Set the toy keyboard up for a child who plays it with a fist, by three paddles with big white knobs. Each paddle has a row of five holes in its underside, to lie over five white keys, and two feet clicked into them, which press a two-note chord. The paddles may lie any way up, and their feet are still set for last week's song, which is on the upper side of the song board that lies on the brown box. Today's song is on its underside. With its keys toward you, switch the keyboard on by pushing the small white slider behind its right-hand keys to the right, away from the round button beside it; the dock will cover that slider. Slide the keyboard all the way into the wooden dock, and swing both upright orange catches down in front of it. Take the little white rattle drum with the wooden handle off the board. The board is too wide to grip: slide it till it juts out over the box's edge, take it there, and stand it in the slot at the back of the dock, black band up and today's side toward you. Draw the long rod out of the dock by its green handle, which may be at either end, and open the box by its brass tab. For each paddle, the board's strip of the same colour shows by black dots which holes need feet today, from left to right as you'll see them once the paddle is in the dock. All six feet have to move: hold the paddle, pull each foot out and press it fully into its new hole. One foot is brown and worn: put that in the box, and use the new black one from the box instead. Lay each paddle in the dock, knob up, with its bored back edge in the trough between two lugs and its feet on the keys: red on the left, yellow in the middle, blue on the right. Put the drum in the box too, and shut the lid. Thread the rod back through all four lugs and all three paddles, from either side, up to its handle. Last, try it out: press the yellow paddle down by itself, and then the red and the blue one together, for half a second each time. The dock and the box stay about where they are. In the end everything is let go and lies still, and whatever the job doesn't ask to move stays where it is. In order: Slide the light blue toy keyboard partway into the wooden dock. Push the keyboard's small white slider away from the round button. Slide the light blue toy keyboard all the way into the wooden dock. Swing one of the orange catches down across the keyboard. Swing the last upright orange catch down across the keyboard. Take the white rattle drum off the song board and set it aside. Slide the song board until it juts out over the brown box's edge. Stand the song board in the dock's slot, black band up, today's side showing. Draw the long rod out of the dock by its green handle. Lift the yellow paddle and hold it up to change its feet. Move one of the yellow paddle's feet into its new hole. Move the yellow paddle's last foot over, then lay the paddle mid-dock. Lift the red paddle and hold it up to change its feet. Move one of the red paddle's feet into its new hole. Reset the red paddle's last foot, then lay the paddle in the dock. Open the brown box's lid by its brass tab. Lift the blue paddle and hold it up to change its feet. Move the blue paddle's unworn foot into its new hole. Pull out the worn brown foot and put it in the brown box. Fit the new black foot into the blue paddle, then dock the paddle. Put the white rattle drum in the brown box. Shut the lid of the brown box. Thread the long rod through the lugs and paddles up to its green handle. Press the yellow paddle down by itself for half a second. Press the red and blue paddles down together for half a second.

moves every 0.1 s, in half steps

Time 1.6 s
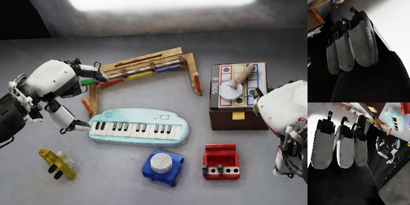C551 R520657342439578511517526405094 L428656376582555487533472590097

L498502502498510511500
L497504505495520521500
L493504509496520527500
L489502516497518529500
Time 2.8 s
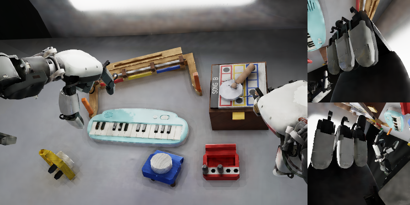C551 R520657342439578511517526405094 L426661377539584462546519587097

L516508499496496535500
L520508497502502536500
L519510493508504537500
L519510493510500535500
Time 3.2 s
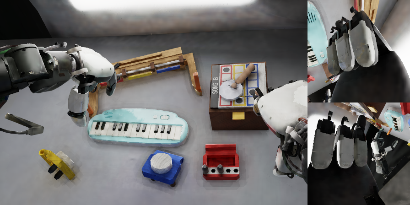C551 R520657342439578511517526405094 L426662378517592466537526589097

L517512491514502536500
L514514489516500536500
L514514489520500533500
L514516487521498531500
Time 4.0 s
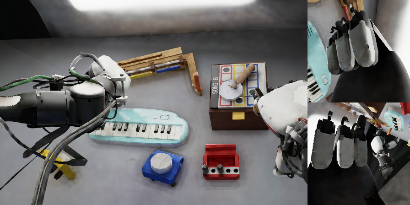C551 R520657342439578511517526405094 L427663379481598496522508597097

L509514492518498513500
L506512489503500506500
L507508493
hold
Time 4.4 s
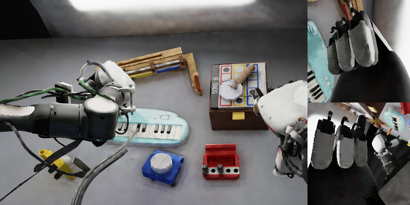C551 R520657342439578511517526405094 L428665378476597504521501598097

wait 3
L497516496
L495528493
L494530489
L496526489
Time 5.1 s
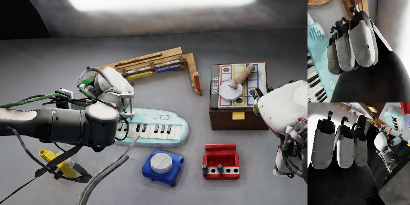C551 R520657342439578511517526405094 L427669377476597503520502598097

L499522492500500498500
L499518494
L497516494
L499516494
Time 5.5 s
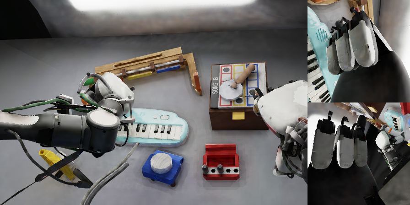C551 R520657342439578511517526405094 L426672376476597504519501598097

L499514496
L501512496
L501512496
L501508496500500500460
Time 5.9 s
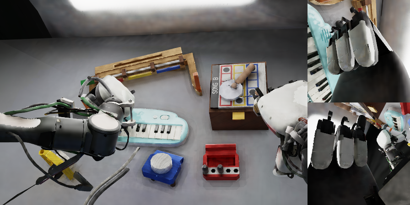C551 R520657342439578511517526405094 L426674375476597503519501598092

L502504498500500500460
L502502500500500500460
L502502500500500500460
L502502500500500500460
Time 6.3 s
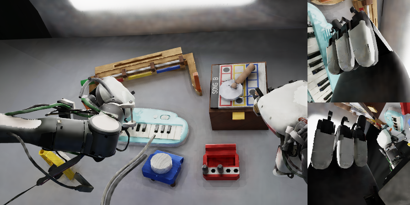C551 R520657342439578511517526405094 L426675375476597503519501598082

L502502500500500500460
hold
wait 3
L509498503500488498490
L515498504500478498490
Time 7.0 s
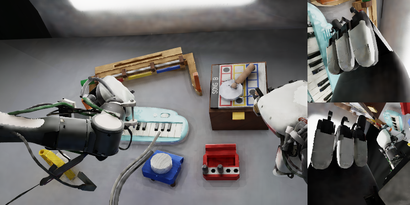C551 R520657342439578511517526405094 L426675375476597502514501599082

L517498503500482500490
L521498507500482500490
L519498507500476498490
L515498508502482498490
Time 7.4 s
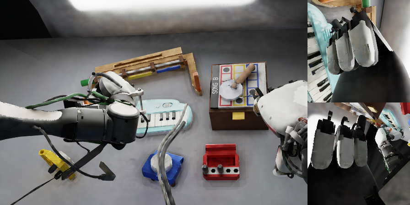C551 R520657342439578511517526405094 L427675376476597499501501600082

L515498508502482500490
L515498508500478500490
L515498508500482500490
L515498504500492498490
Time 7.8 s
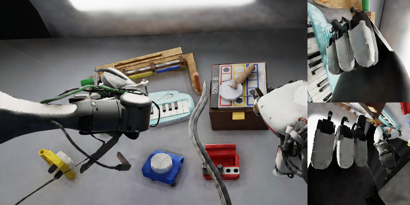C551 R520657342439578511517526405094 L429675378476597496488501599081

L510498500
L506496499
L504496499
L504498499
hold
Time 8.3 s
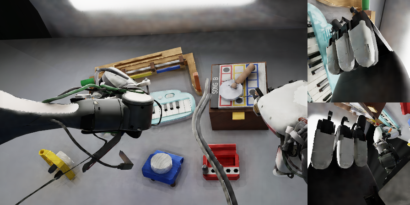C551 R520657342439578511517526405094 L430675378476597496487501599081

hold
hold
hold
hold
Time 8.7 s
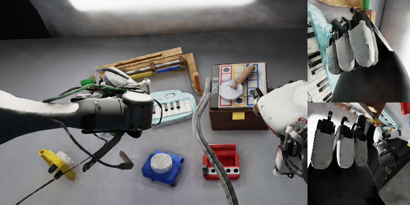C551 R520657342439578511517526405094 L430675378477597495487502599081

L498498500500500502514
L498498500500500500514
L500500500500500500511
L498500500500500500507
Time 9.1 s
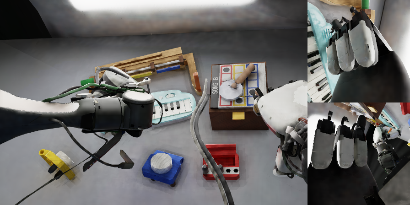C551 R520657342439578511517526405094 L430674378477597495487501599084

L498502498500500502505
hold
hold
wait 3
L500472500
